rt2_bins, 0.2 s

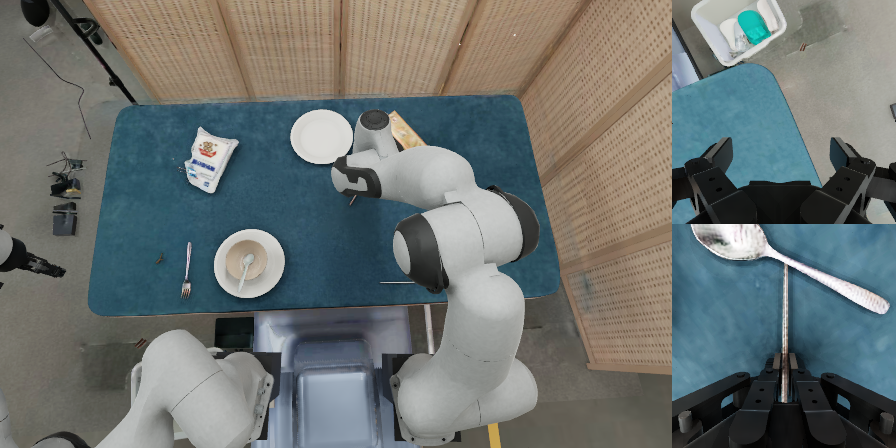R 586 -92 20, -1 0 -100, -50 -87 1, 5. L 262 704 192, -1 0 -100, 32 95 0, 85. Camera 72 4 1107, 32 -1 -95, 1 -100 1

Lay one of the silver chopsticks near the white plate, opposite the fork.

0 116 134 142 128 128 139 255 128 128 128 128 128 128 0
